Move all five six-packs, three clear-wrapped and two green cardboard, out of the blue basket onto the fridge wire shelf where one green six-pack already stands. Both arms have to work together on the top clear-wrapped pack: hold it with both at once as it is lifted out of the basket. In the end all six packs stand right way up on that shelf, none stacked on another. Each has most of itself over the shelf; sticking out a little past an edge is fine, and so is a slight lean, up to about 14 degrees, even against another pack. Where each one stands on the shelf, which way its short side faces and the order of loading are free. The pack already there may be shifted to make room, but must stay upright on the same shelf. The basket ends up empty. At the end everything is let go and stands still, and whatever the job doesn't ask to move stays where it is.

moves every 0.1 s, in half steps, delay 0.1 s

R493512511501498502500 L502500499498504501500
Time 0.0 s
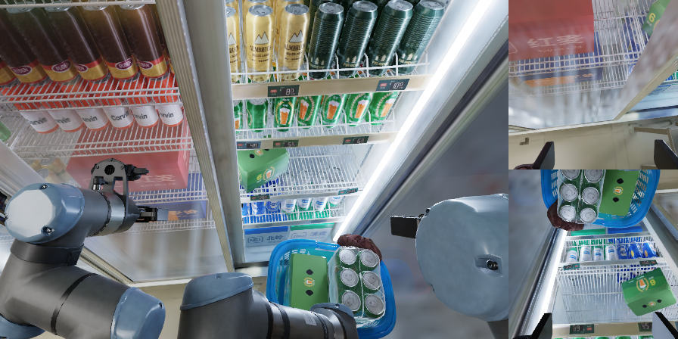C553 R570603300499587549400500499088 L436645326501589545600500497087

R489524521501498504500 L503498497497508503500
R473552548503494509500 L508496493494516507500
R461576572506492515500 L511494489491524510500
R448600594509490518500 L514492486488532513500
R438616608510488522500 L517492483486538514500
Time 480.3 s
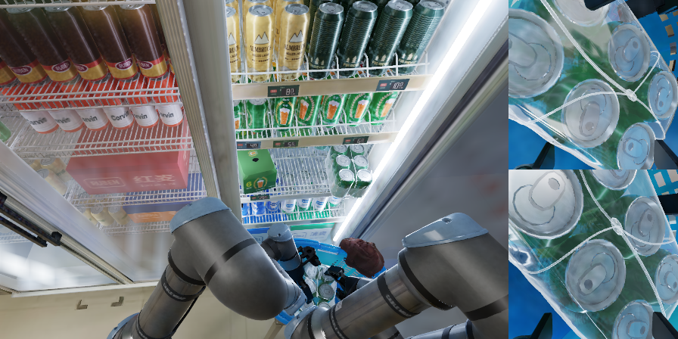C553 R575774319460585535448447567088 L549773305534583456535445424087

L505506502503496501500
L505506502
L507506502503496501500
R498500501 L507506502503494501500
L507506502
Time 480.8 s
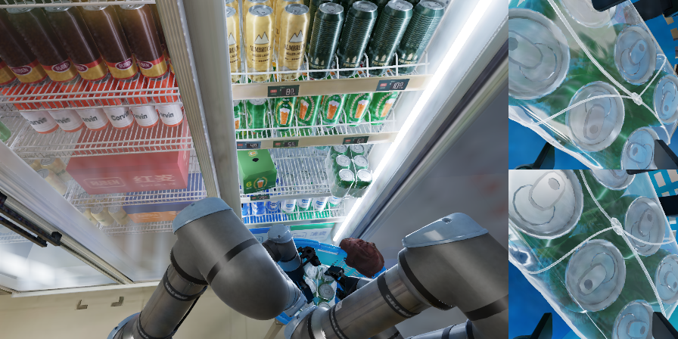C553 R575774319460585535448447567088 L549774306534584457538446425087

R496502501 L507506502
R496502501 L508506499
R494502500 L508504499
R494502500 L508504499
R494502500 L508504499
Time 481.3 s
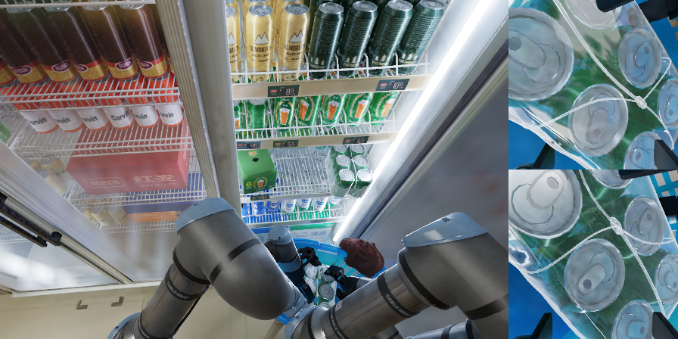C553 R575774319460585535448447567088 L550775306535584458539447425087

R494502500 L508502499
R496502500 L507500502
R496502500 L507500502
L506498500
L506498500
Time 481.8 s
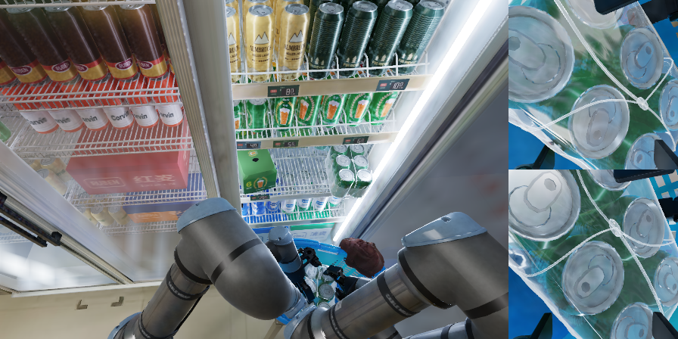C553 R575774319460585535448447567088 L550775306534584458540447425087

L504498500
L504498500
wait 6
R501500497 L496500501
R500500494 L494500502
R498500490 L493500503
R498500488 L491500503
R497500491 L491500503
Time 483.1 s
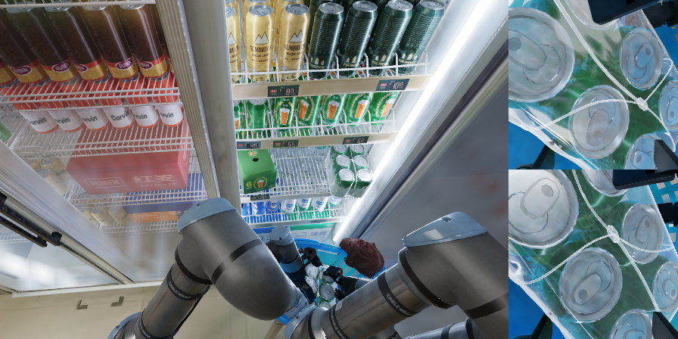C553 R574774318460584535448447567088 L551775306535584459539447425087

R497500493 L493500503
R497500497 L496500501
hold
hold
hold
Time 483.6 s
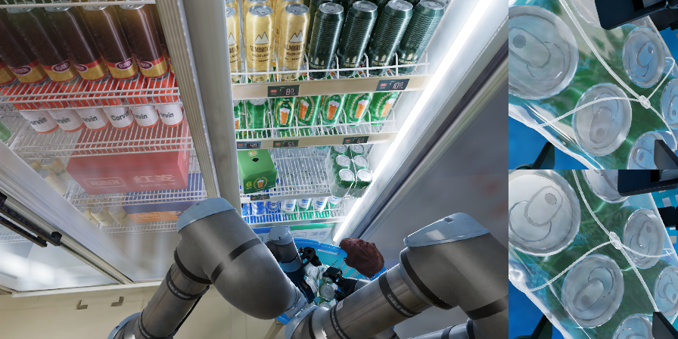C553 R574774317460584535448447567088 L550775306535584459539447425087

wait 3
R497500499 L502500499
R495500498 L504500500
R495500498 L506500500
R493500498 L507500502
R493500498 L509500501
R493500498 L509500501
R496500500 L509500501
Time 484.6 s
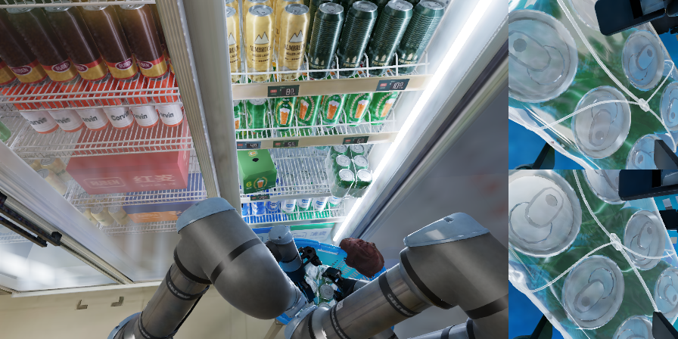C553 R573774317460585535447447567088 L551775306535584459539447425087

R496500500 L509500501
R496500500 L509500501
R500500500 L500500500
hold
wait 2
R504498500 L496498500
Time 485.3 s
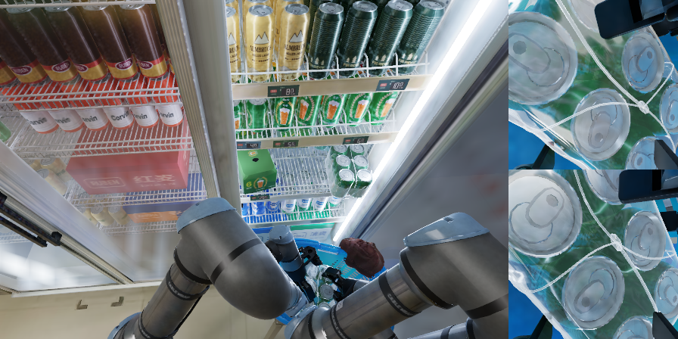C553 R573774317460585535447448567088 L551775307534584459540447425087

R511498500 L491496499
R511490500 L492488501
R511482500 L494480502
R509474501 L498474501
R506470500 L501470502
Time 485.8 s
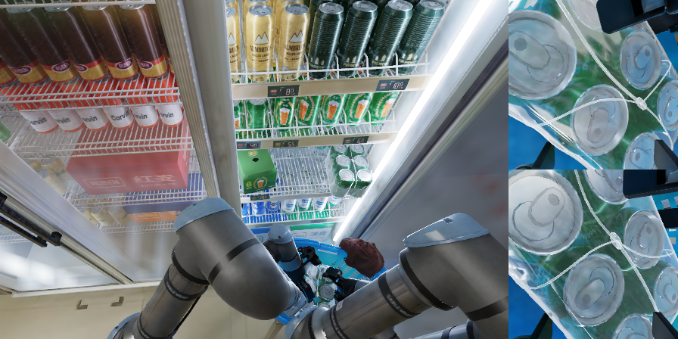C553 R573773317460585535448447567088 L550774306535584459539447425087

R502468499 L503468501
R500466500 L503468503
R497466499 L505468502
R497466499 L505468502
R497466499 L505466502
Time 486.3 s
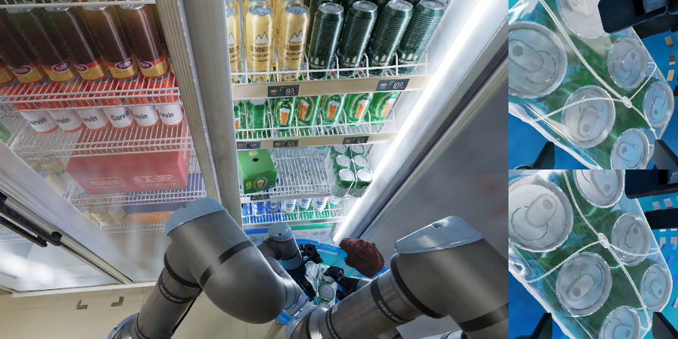C553 R574769317460585535448447567088 L550769307535584459539447425087

R497466497 L507466502
R497474497 L507474502
R497482497 L507482502
R497488499 L507490502
R497494499 L509494501
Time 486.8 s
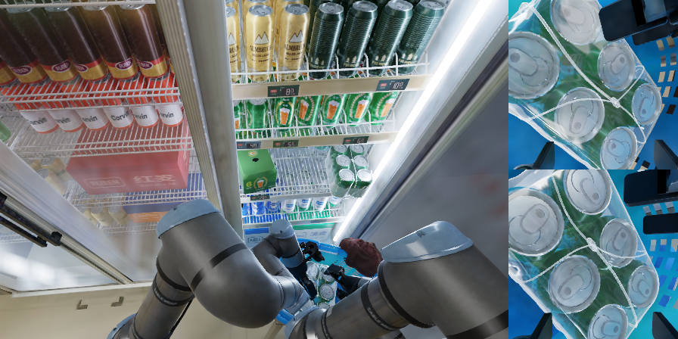C553 R573764316460585535448447567088 L551765307535584459539447425087

R496496500 L509496501
R496498500 L509498501
R496498500 L509498501
L507500502
R497498499 L507500502
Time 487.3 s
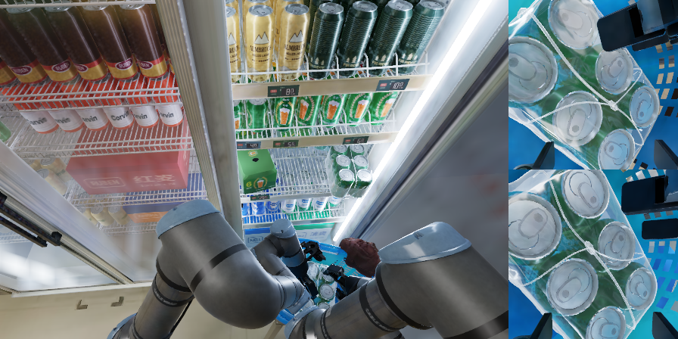C553 R572764316460585535448447567088 L552764307535584459539447425087

R497498499 L507500502
R497498499 L507502502
L504502500
L504502500
hold
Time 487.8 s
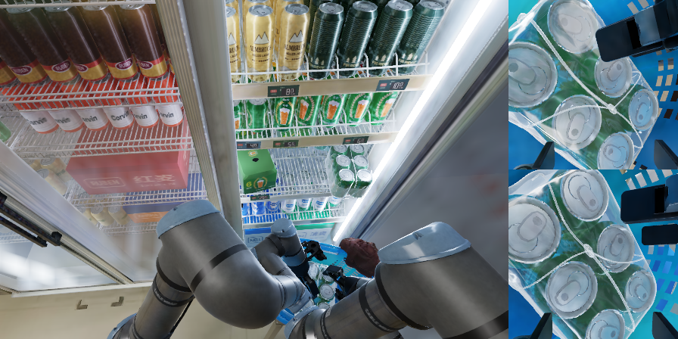C553 R571764316460585535448447567088 L553764308535584459539447425087

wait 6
R504502500 L493500498
R507502502 L489500498
R514500503 L482502496
R519500506498502501500 L474500495500502500500
R518500504 L477500496
R517500504 L480498497
R511506502 L487504499
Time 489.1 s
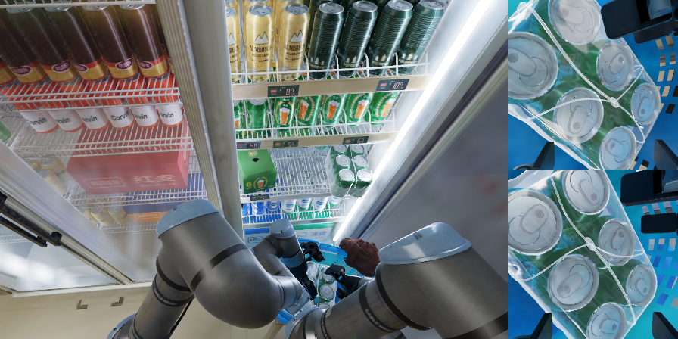C553 R573764317460585535448447567088 L550765307534584458539447425087

R507512502 L491510499
R503520501 L494516500
R503524501 L496522501
R500526500 L498524501
R500526500 L498524501
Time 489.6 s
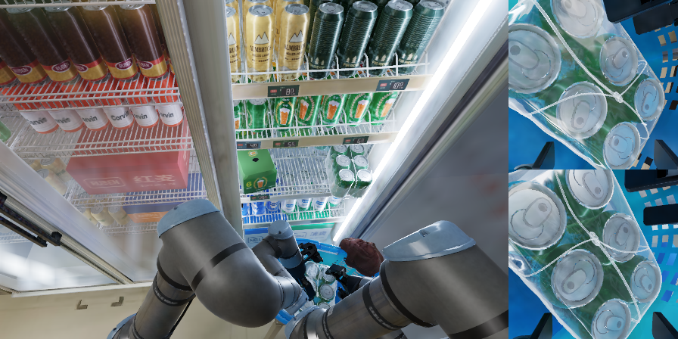C553 R574766317460585535448447568088 L549767306534584458539447425087

R500526500 L498524501
R498524501 L500522500
R498522501 L501520502
R498520501 L501518502
R500518500 L501516502
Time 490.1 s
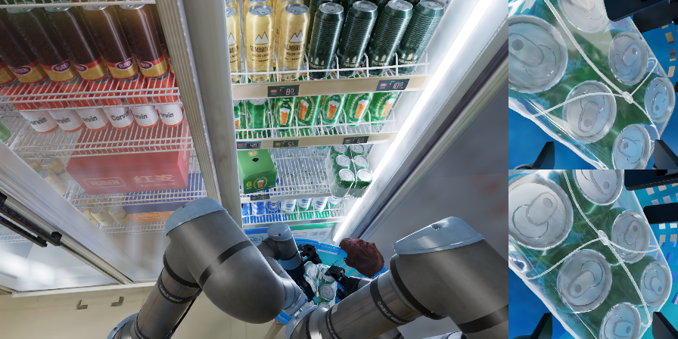C553 R574769317460585535448448568088 L549770306534584458539447425087

R500516500 L501514502
R500514500 L501512502
R500512500 L500510500
R500512500 L500510500
R500510500 L500508500
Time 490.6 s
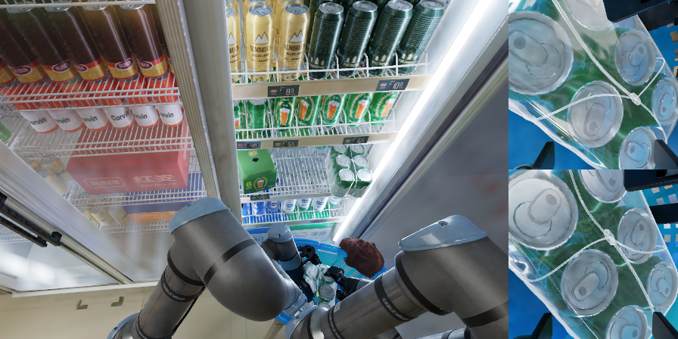C553 R574771317460585535448448568088 L549772306534584458539447425087

R500508500 L500506500
R498508501 L500506500
R498508501 L503506501
R498508501 L503506501
R498510501 L503506501
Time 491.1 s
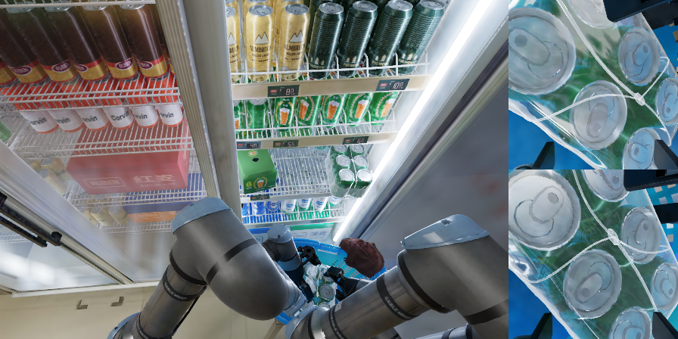C553 R574772317460585535448448568088 L549774306534584458539447425087

R498510501 L502506499
R498508501 L502506499
R496508501 L504506499
R494506502 L504504499
R494506502 L506504500
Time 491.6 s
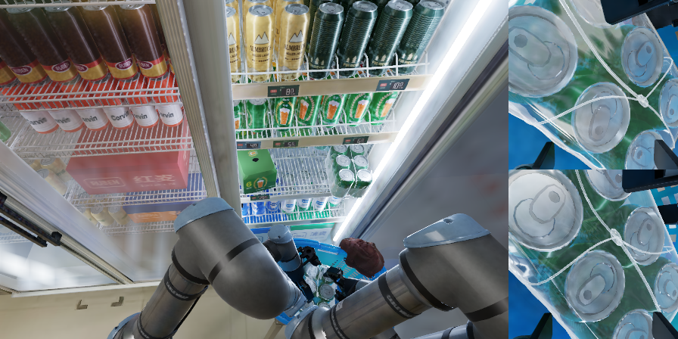C553 R574774317460585535448448568088 L549775306534584458539447425087

R494504502 L504502500
R496502501
hold
hold
hold
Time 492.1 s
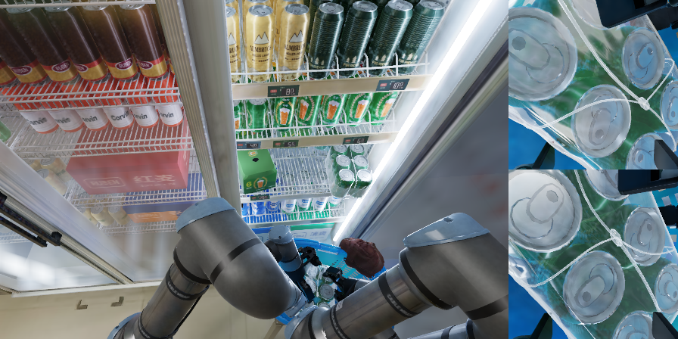C553 R574774317460585535448448568088 L550775306534584458539447425087

R496502500 L502498499
R496502500 L504498499
R496500500 L504498499
R494500500 L506498498
R496500501 L504500499
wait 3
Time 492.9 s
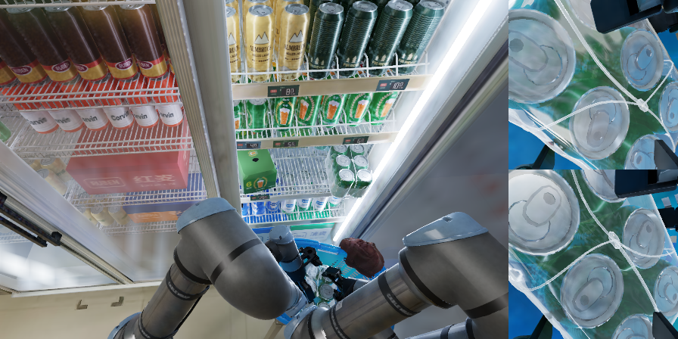C553 R573774317460585535448448568088 L550775306534584458539447425087

hold
R496498500 L504498499
R496496500 L504496499
R493496498 L506496498
R493494498 L506494498
R493494498 L506492498
R493492498 L506490498
R493494498 L506490498
R496494500 L506490500
R496496500 L506492500
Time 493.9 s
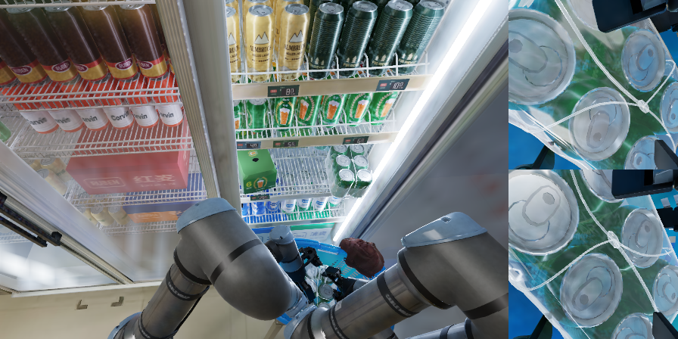C553 R573774317461585535448448568088 L550775306533584458540447425088

R496498500 L506492500
R496498500 L506492500
R496498500 L506492500
R496498500 L506492500
R496498500 L506492500
R494498500 L508492499
R494498500 L508492499
R492498501 L510492498
R492498501 L512492498
R492498501 L512492498
R491498499 L510492498
R491498499 L510492498
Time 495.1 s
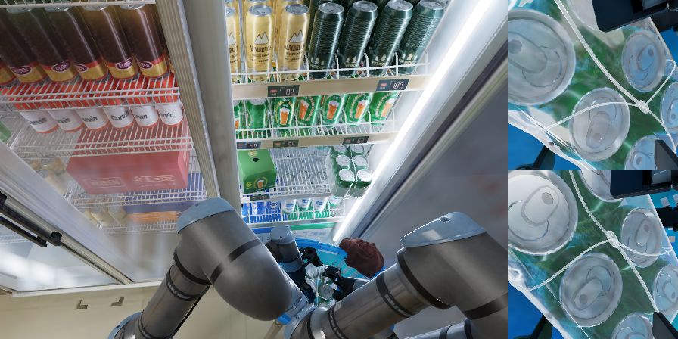C553 R573773317461585535448448568088 L550775306533585458540447425088

R491498499 L510492498
R491498499 L510492498
R491498499 L510492498
R491498499 L510492498
R491498499 L510492498
R489498500 L513492500
R489498500 L513492500
R487498500 L515492499
R487498499 L515492499
R487498499 L515492499
R485500499 L515492499
R485492499 L515484499
R485484499501500504500 L515476499500502494500
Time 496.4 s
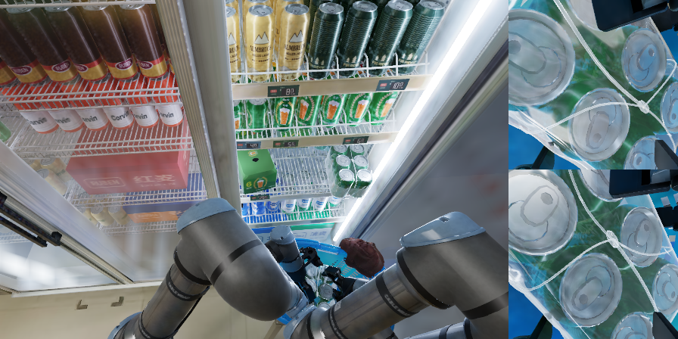C553 R573773318462585535447449568088 L551775306533585458540447425088

R485476499 L515468499499500492500
R485470499503502503500 L515460501500500489500
R485466499 L515456501500500489500
R485464499504502505500 L515452501500500487500
R485464499504500505500 L515452501500498487500
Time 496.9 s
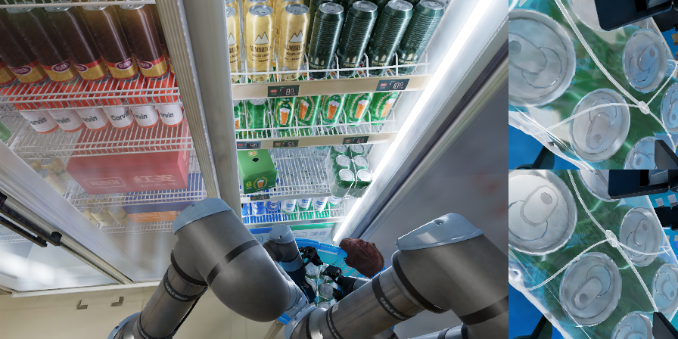C553 R573770318462585536447448567088 L550773306534584458540447425088

R485464499504500505500 L515452501500498487500
R485470499 L515456501500498489500
R485470501 L515456501500498489500
R483470500503500503500 L515456501500498489500
R483468500 L515454501500498489500
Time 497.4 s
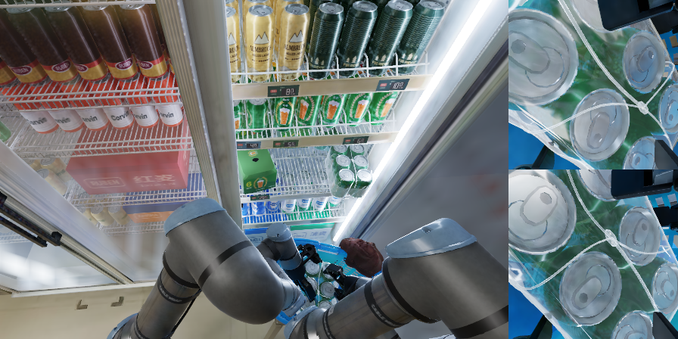C553 R573765318462585537447447567088 L551768306537583459539445426088

R483466500 L513454501500498487500
R483466500503500503500 L513452501500498487500
R483466500 L513452500500498487500
R483466500506500504500 L513452500500498487500
R483466500506500504500 L513452500500496489500
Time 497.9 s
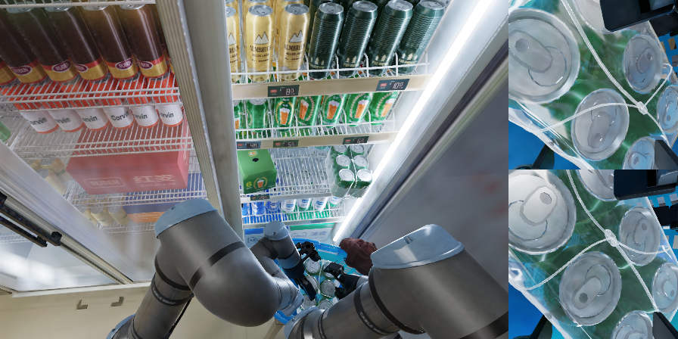C553 R572761318463585538447447566088 L550763306541582459539444427088

R481464501504500505500 L513452500500496489500
R481464501 L513452500500496489500
R481466501 L511452500500496489500
R481466501 L510450498500496489500
R481466501 L510450498500498489500
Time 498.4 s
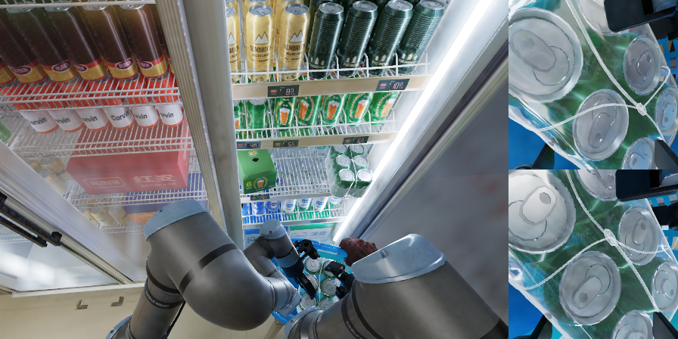C553 R572756318463584540446446565088 L550758306544580460539443428088

R480466503 L510450498500498489500
R480466503 L510450498500498489500
R480466503 L510452498500496489500
R479466501 L510452498500496489500
R479466501 L508452499500496489500
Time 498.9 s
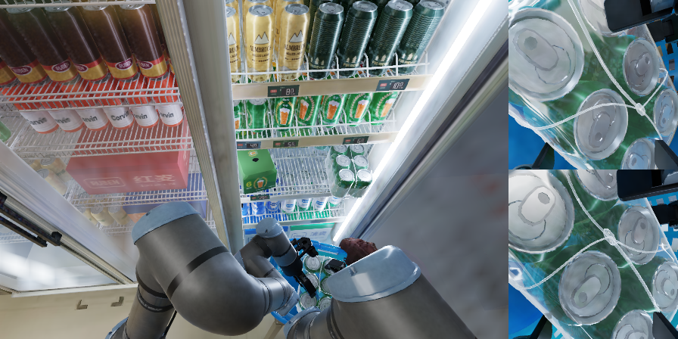C553 R571751318463584540447446565088 L549753306547579461539442429088

R479466501 L508452499500496489500
R477466502 L508452499500496489500
R477468502 L506452500501496491500
R476468505 L506452498501496491500
R476468505 L506452498499496492500
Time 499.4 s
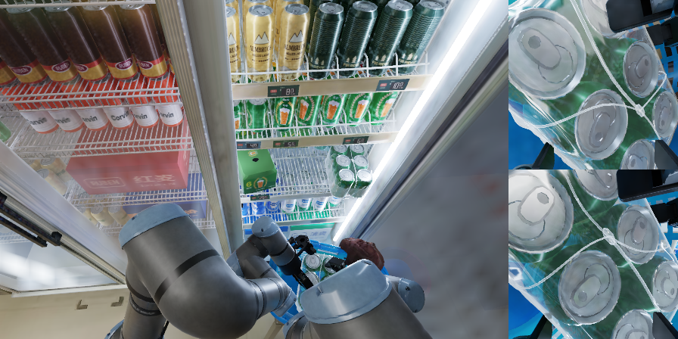C553 R570746318463584540447446565088 L549749307550578462540441430088

R478470504 L506454498499496492500
R476468505500502504500 L506454500499494492500
R475470503 L504454499499494492500
R474468503498502505500 L504454499497494493500
R474468503 L503452501497494493500
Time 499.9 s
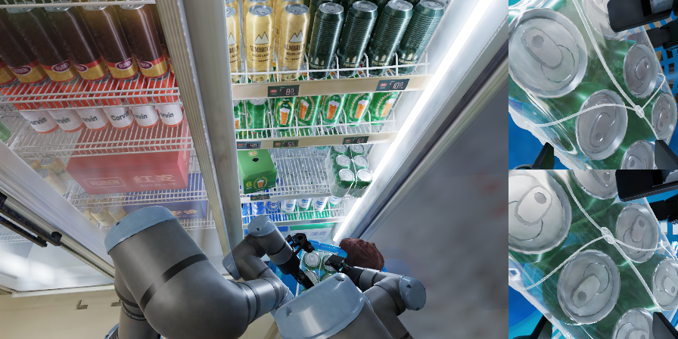C553 R569742319463584540447446565088 L548744307552577464541440432088

R474468503498500505500 L503452501497494493500
R474470503498500505500 L502452499497494493500
R474470503498500505500 L502452499497494493500
R474470503498500505500 L502452499497494493500
R472470504 L502454499497494493500
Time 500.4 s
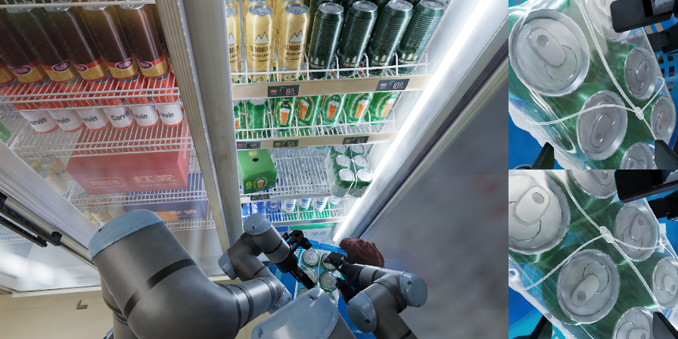C553 R567737319463584539447446566088 L546739307555576465543438434088

R475474503 L504458499497496493500
R475474503498500505500 L504458499498496494500
R474474503496500506500 L504458499498494494500
R474472503496500506500 L502456499498494494500
R474470503496500506500 L502454499496494495500
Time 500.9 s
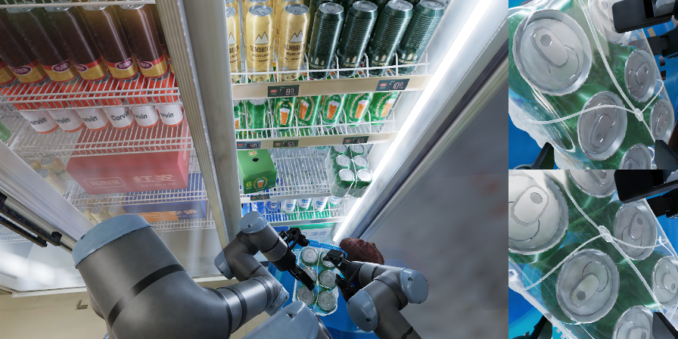C553 R566733320462584538448447567088 L545735307557575466545437437088

R474470503496500506500 L503454501496494495500
R474470503496500506500 L503454501496494495500
R472470504496500506500 L503454501496494495500
R472470506 L500454500496492495500
R472470506 L500454500496492495500
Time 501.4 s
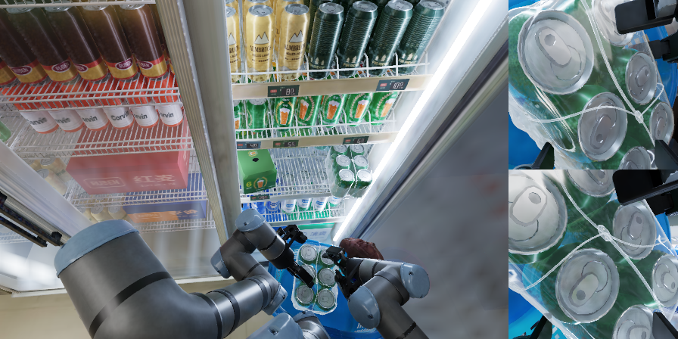C553 R564729320461585536448448568088 L544730308558574466547435440088

R474474503 L502460499498494494500
R474474505497500503500 L502460499499496496500
R474474505 L503460501499496496500
R474472505 L503458501499496496500
R474470505498502505500 L501456502500496496500
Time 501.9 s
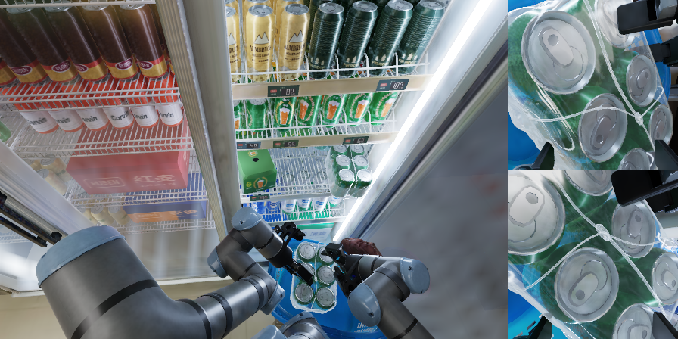C553 R563725321461585535448448568088 L542726308560573468549435443088

R474468505 L501454504500494496500
R473466508 L501454504500494496500
R472468506497502503500 L501454504500494496500
R472468506 L501456502500494496500
R474472505 L503460501
